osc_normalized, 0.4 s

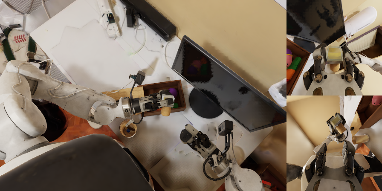R 380 -14 250, -10 99 -9, -14 -10 -99, 53. L 410 108 234, 88 -46 14, -34 -39 86, 47. Camera 200 -2 1041, 17 22 -96, 79 -61 0

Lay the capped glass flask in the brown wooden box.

[0.016, 0.064, 0.006, 0.150, -0.006, 0.051, 0.11, 0.023, -0.020, 0.015, -0.130, 0.086, -0.033, 0.92]
